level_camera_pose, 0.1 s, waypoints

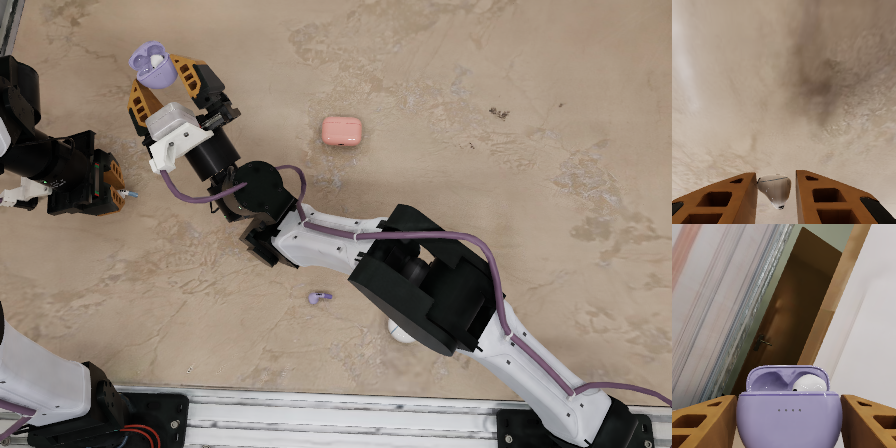R -203 592 382, -52 -43 74, 84 -38 38, 49. L -300 750 293, 34 94 3, -11 1 99, 15. Camera 802, 1 95 31, 100 -1 0
R449648345448457574584462538049 L425688323534594503489501599015

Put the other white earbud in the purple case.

R449648345448458574584462538042 L425687323534594503489501599012
